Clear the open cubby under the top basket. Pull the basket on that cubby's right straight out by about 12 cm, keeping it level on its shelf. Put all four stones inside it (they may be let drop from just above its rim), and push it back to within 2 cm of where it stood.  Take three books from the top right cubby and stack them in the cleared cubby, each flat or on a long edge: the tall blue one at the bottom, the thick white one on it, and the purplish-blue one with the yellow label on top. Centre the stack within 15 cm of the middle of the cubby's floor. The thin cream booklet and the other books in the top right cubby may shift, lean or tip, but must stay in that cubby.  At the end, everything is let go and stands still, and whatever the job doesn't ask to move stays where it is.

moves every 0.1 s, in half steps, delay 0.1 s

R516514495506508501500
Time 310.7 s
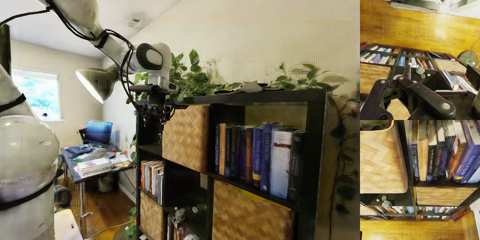C504 R472529405490600500421492561088e404443312

R534526491511516501500
R560546482521530501500
R578562476528542503500
R591574470535550505500
R599582467538556505500
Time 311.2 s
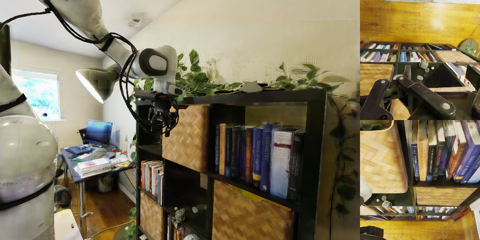C504 R480535403491599511430486570088e405443312

R605584467539556504500
R606586466541556503500
R609586466540554501500
R610586465538554503500
R612586464537554501500
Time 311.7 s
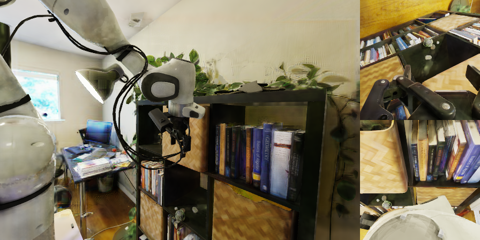C504 R500551397497592539459464584088e411442314

R615588467537554501500
R614590470535554502500
R619592469532554502500
R626590468531554501500
R636588468530554499500
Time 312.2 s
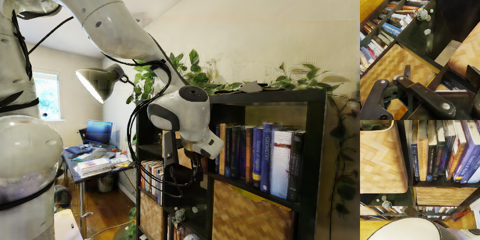C504 R518567390512579561493440580088e426443322

R638588471530552499500
R641590471532550498500
R637588469530548499500
R632588466529548497500
R617578467524542498500
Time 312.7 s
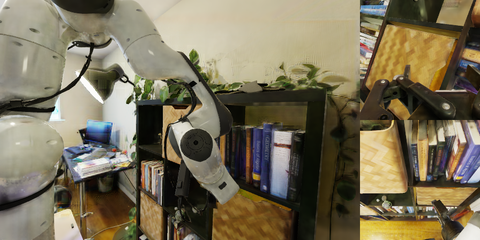C504 R539581385534564569520424561088e444449342

R604570473523536497500
R585554481519528498500
R570542488516522497500
R552528491512516498500
R540516496509512498500
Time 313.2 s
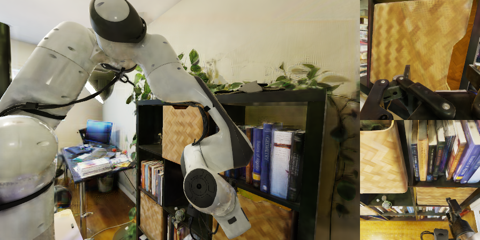C504 R553593380548556568531417546088e457459354

R528506500506508498500
R521500501506506498500
R517496502504504499500
R514496502
R514496502
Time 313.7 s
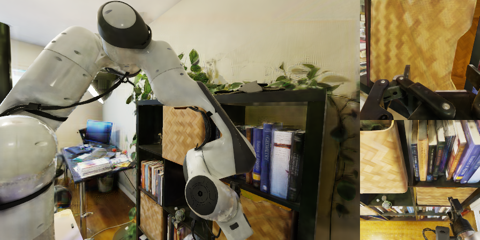C504 R556595380551555567532416544088e460462356

R513496500
R510496500
R507498499
R504500502
hold
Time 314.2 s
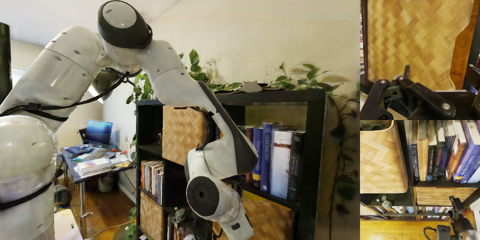C504 R557594380552553567533415542088e461462356

hold
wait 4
R516514520
R529528539
R530530540
R531538542
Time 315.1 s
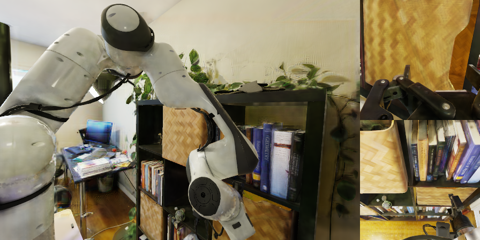C504 R559595383552552567533415541088e462463357

R532538536
R532536533
R523526522
R521524516
R518520513
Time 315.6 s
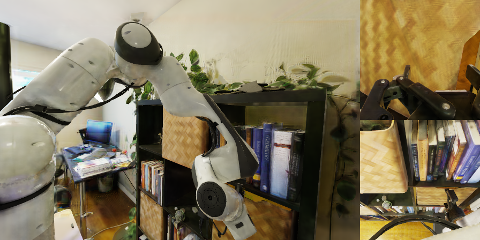C504 R564601390551552568533415541088e465470362

R517516512
R512512508
R512512508
R511512507
R512514508
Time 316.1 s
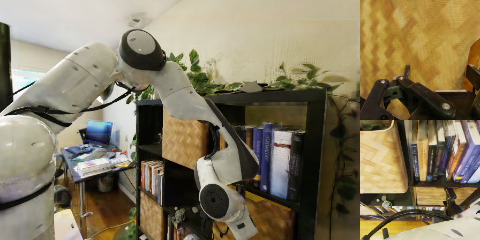C504 R566603392551552568532415541088e467473364

R512514508
R512512506
R508510501
R506506498
R505506496
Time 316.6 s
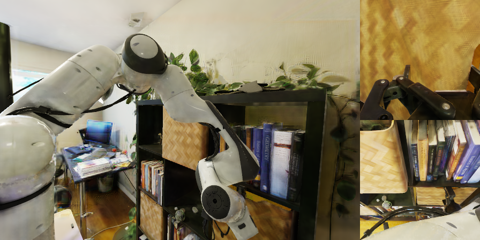C504 R567605394551552568532415541088e468474365

R505506496
R505506496
R505506496
R505506496
R505506496
R484506480486502508500
R464508462475504517500
R450508451463506527500
R437508441454506535500
R430508438449506539500
R428510440446504538500
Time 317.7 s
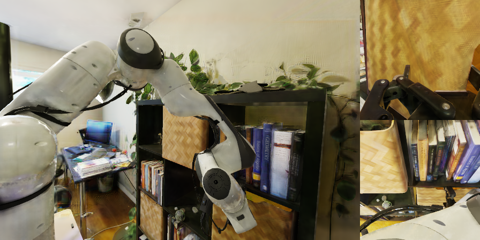C504 R564604390546566559543425550088e464471365

R425510439446504538500
R424512438447506540500
R416514431449506539500
R409516425452506536500
R402516417461504529500
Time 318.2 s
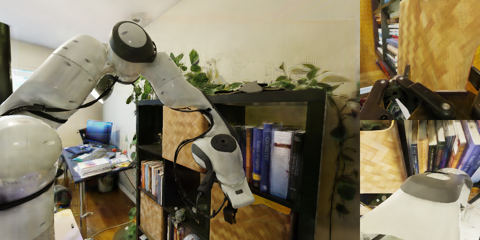C504 R557603384530588537560453565088e458466365

R399516412469504522500
R413516427478502515500
R414514428483500511500
R420510433488498507500
R423506436489498506500
